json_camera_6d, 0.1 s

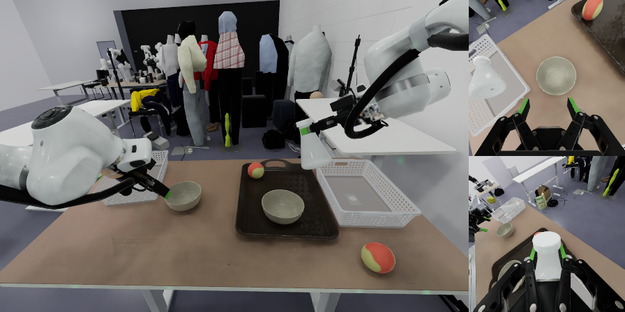R 256 -90 713, -69 24 68, 64 -23 73, 50. L -241 108 639, 22 53 82, 85 31 -43, 89. Camera 496, -5 -88 -48
{"right": {"position": [0.256, -0.090, 0.713], "rotation": [-0.333, -0.943, 0.002, 0.645, -0.227, 0.730], "gripper": 0.050}, "left": {"position": [-0.241, 0.108, 0.639], "rotation": [0.483, -0.791, 0.376, 0.847, 0.313, -0.429], "gripper": 0.089}}

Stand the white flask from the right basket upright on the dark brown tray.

{"right": {"position": [0.234, -0.091, 0.718], "rotation": [-0.280, -0.949, -0.143, 0.558, -0.282, 0.781], "gripper": 0.010}, "left": {"position": [-0.241, 0.108, 0.639], "rotation": [0.483, -0.791, 0.376, 0.847, 0.313, -0.429], "gripper": 0.089}}
